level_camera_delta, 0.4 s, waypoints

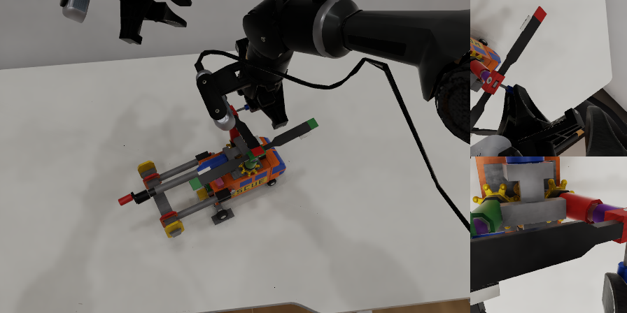R 32 541 427, -7 97 25, -39 -25 88, 8. L -80 392 471, 49 81 32, 22 -47 85, 24. Camera 718, 0 86 51, 100 0 0

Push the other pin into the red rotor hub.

R495500496500502500492 L500501500500500500499
